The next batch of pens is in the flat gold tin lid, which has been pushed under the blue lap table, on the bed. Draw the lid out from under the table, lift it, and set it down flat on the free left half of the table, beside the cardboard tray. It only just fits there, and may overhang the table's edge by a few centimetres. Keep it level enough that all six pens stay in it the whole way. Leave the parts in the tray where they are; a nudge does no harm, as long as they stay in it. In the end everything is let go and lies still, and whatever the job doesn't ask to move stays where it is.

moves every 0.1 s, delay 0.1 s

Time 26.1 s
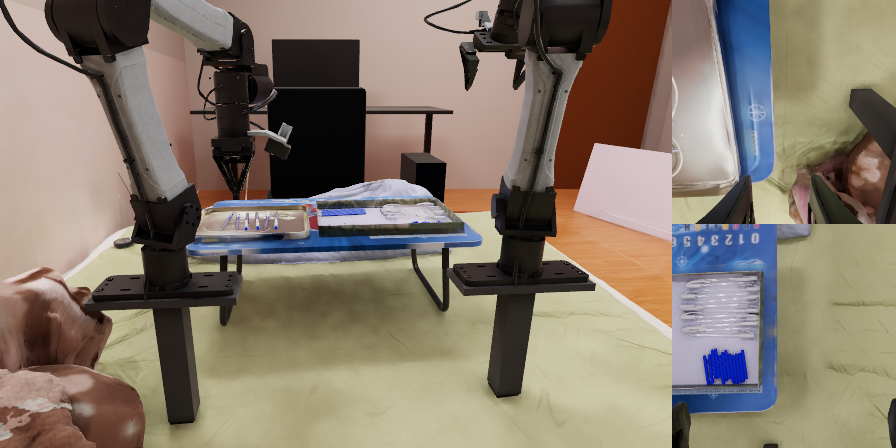C517 R577498482497589545600500507098 L453543446500600499508499400030

hold
hold
hold
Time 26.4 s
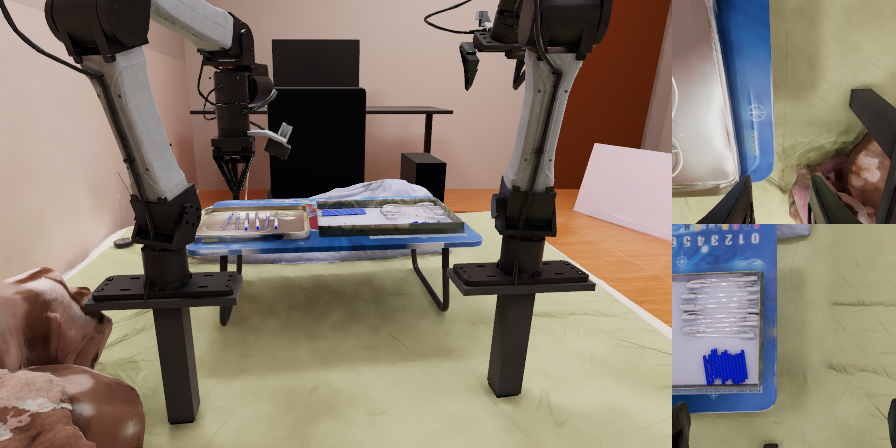C517 R577498482497589545600500507098 L453543446500600499508499400030

done
